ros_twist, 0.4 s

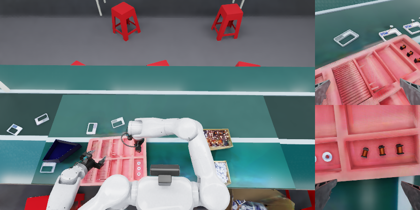R 334 155 126, -2 2 -100, 100 -5 -2, 76. L 248 399 177, 74 -31 -60, -39 -92 -1, 83. Camera -97 19 1319, 53 2 -85, 2 -100 -1

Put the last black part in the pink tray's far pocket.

right_twist: {linear: {x: -0.041, y: -0.024, z: 0.019}, angular: {x: -0.01, y: 0.01, z: -0.07}}
right_gripper: {position: 0.083}
left_twist: {linear: {x: 0.000, y: 0.000, z: 0.000}, angular: {x: 0.00, y: 0.00, z: 0.00}}
left_gripper: {position: 0.083}
